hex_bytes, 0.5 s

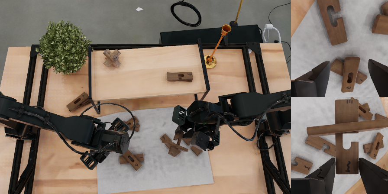R 128 789 164, -54 83 -14, -81 -47 35, 28. L -105 855 128, 22 97 0, 67 -16 72, 45. Camera 926, 1 94 35, 100 -1 0

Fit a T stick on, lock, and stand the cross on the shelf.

7C77E77F57BE8CB66CFFF88D7C08538F09346AA6B4
